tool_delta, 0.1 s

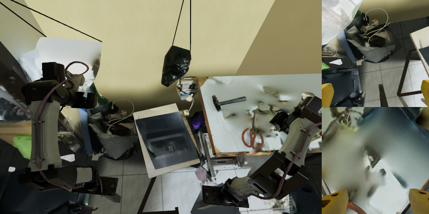R 574 709 364, 34 89 31, 69 -1 -72, 66. L -320 609 428, 4 87 49, 100 -1 -7, 94. Camera 916, 2 83 55, 100 -2 0

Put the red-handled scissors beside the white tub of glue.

R478459499514502476494 L500500500500500500501
